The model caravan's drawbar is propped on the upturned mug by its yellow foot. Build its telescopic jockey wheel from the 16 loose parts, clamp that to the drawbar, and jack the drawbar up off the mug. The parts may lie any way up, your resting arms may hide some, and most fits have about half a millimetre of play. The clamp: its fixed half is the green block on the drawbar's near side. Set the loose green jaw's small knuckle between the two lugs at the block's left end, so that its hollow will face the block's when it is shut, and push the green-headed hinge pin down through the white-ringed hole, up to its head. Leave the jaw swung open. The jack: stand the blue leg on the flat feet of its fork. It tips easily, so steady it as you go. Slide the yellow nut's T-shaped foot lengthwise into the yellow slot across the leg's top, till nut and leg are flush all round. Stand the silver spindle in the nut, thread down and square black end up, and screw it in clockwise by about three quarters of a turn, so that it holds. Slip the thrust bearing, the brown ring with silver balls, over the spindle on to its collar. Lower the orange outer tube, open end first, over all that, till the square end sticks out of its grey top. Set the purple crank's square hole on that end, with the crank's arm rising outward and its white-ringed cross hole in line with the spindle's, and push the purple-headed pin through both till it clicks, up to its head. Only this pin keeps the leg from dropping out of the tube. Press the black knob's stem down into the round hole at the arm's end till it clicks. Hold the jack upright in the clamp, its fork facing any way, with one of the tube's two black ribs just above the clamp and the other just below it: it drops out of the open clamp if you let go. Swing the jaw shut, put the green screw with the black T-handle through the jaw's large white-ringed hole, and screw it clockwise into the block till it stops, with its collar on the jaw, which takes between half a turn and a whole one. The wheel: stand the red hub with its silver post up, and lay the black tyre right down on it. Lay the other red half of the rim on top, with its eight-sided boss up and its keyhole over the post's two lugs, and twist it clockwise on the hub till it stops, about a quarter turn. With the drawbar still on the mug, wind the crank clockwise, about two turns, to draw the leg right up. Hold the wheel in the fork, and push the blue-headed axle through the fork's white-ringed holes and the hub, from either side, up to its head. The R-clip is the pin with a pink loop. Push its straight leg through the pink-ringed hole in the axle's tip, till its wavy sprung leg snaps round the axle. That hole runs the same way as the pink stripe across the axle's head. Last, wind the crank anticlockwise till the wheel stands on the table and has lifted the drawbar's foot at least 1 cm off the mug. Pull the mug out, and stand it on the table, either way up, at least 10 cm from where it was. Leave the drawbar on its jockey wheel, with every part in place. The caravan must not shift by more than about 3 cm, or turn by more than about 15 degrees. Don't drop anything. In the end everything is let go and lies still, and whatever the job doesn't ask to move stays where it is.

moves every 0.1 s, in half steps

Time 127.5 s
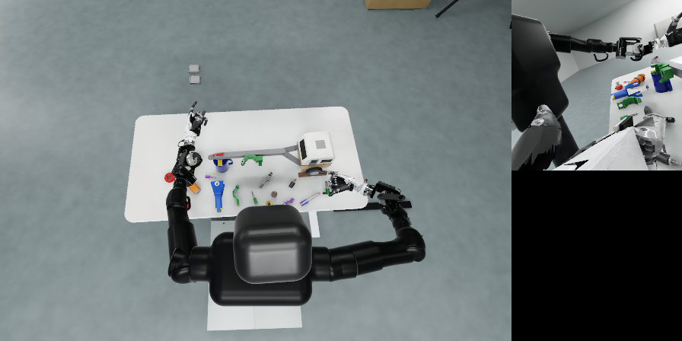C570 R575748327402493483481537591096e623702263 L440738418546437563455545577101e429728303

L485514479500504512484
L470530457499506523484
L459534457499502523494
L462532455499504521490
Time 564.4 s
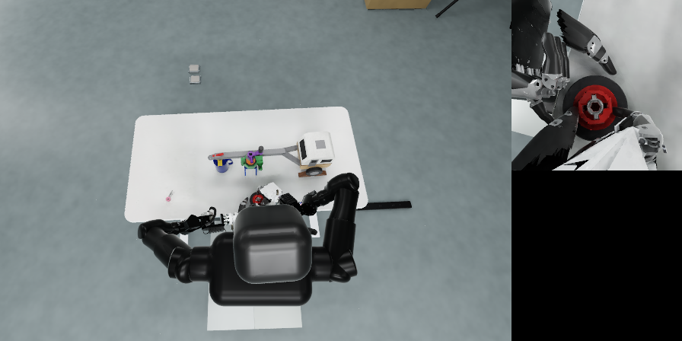C570 R508790320452587487473500596037e576698312 L505795318545551573586499448092e406736278

L485474476
L483474475
R500492500500498500490 L485474476
R500482500500494500490 L485474476
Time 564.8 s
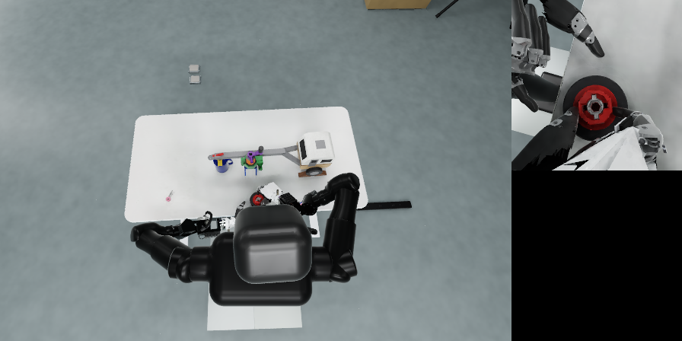C570 R508789320452587486472500596037e577698312 L501790311545551573586499448092e401733274

R498478499500492500490 L490482486
R499480502502492501490 L497490498e494500487
R499482502502494501490e518492495 L502492504e499504490
R499484502500494500490 L503492502
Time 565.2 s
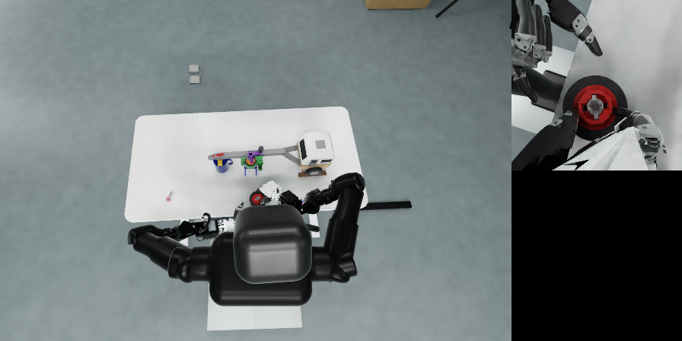C570 R507785320453587484467500594037e579695311 L500790310544552573586500449092e399732272

R503488499500494500490 L503492502
R502486501 L503490502
R499488502502496501490 L503490502
R498494499 L503490502
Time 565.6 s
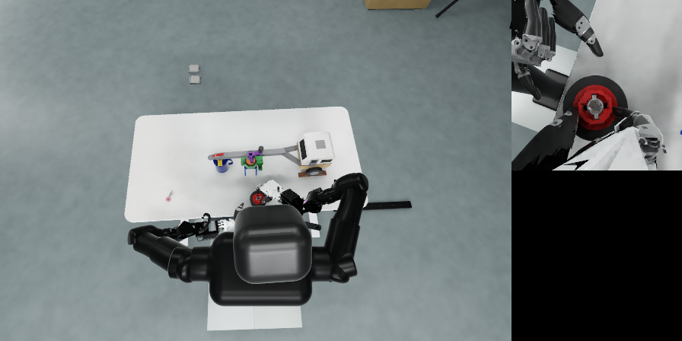C570 R508784320453587482465500594037e581693311 L500790310544552573586499449092e399732272

L504490505
L504490505
L502494504
L502494504
L502494504
L502494504
L502494504
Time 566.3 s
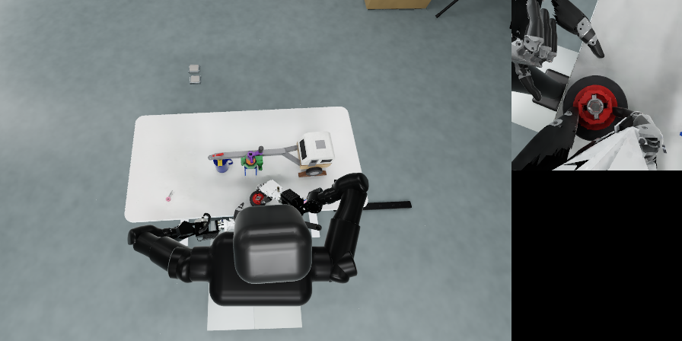C570 R508783320453586482464500593037e581693311 L500789310544551573586499449092e399732272

L502494501
hold
hold
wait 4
R498478511506498513490
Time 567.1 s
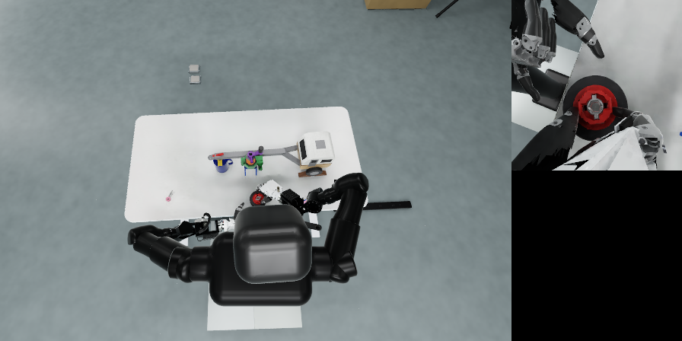C570 R507782321451586483463498593037e582693310 L500789310545551573586499448092e399732272

R496456521511494528490
R501446524513496532490
R507448523514500530490e574526462
R505448518516500531490e576538456 L500466504495498485487
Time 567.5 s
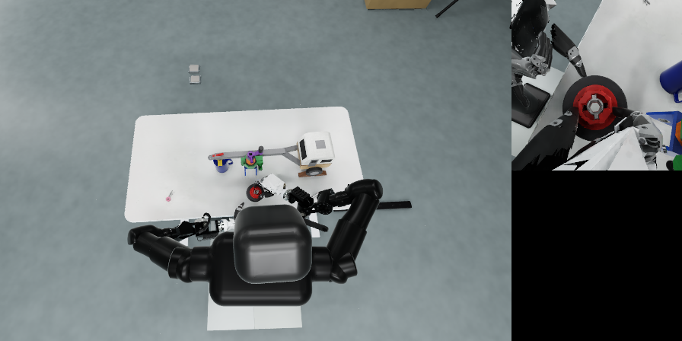C570 R505771325434574489461478590037e593695305 L500787310546550573586497449091e399731272

R517458511513502532490 L497430508491496470487
R513454509514502530490 L495418508491494466478
R511450509517500530490 L494420506490494467486
R511448505518500531490e557554441 L493422503488494466480e487496465
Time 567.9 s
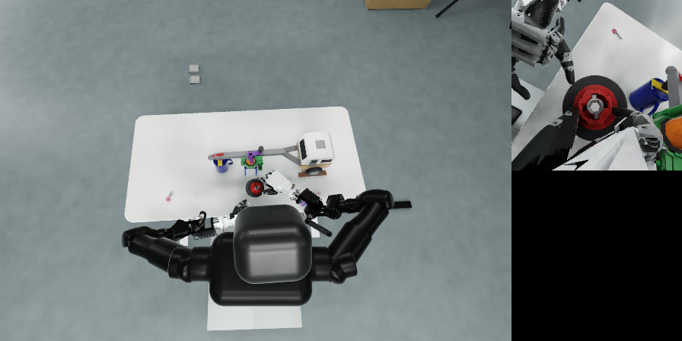C570 R506759327418557497467458584037e604701297 L500770312555542572584473453063e396728269

R519458503517502530490e556566431 L491422504488494466485e489502457
R527472496513502527490 L487426501487494465488
R525472495513502527490 L487426501489496465494
R523468493513502527490 L487424501491496466500
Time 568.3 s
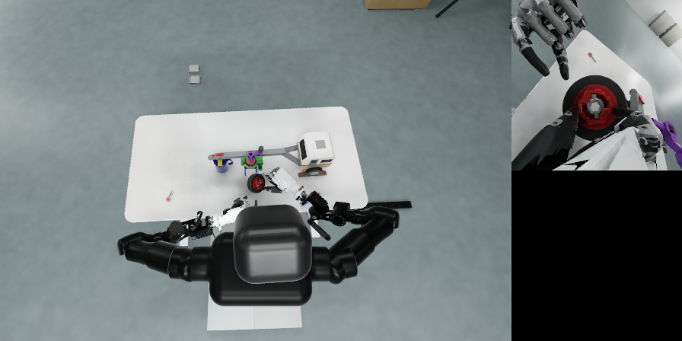C570 R508749327408540502476441577037e611712286 L498755313561534572577452458045e394727264

R524470489513502527490 L485424502491496466500e496508462
R515492491506502516490e508548450 L491456499493498481500e498512466
R507516493495502504490e502524478 L498496496494498494500
R500510496 L502504497
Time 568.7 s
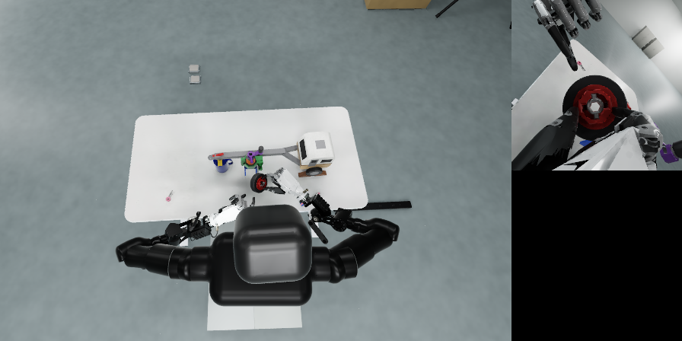C570 R510746326404528506485434574037e614721276 L497745313564527572569439461045e394728260

hold
hold
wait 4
L508506510497500501500
L519510519
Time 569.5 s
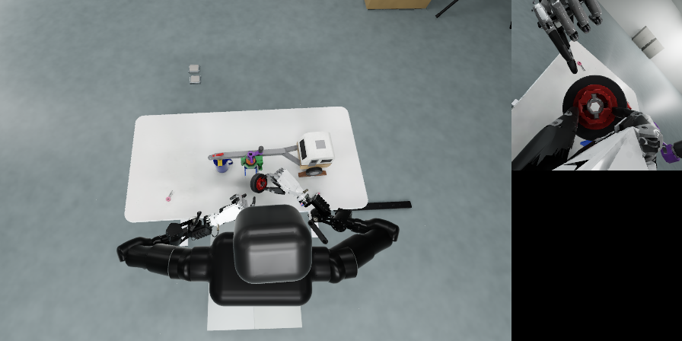C570 R510746326404528505485434574037e614721276 L498746314564528572570439462045e395730260

L515504514e516530489
L513502513498498499500e517532480
L514508511
L514506511
